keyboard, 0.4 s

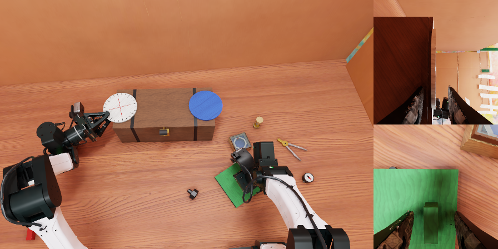R 191 873 213, -15 96 24, 83 0 55, 46. L -286 768 398, 82 0 57, 0 -100 0, 33. Camera 909, -1 90 43, 100 1 0

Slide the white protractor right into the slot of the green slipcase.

R> s1 x1
